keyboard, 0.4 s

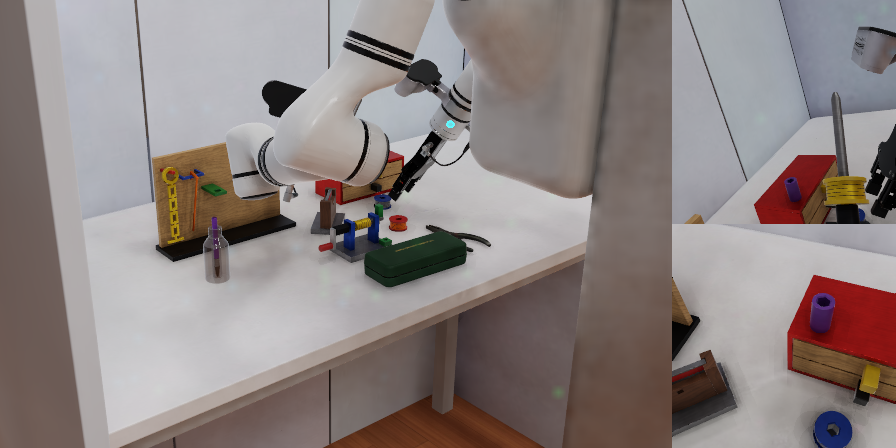R 120 535 1442, -44 85 28, 52 -1 85, 42. L -7 434 1303, 28 28 92, 90 27 -35, 16. Camera 578, 0 39 92, 100 0 0

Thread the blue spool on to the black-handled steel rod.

R> a26 f24 w16 L> x16
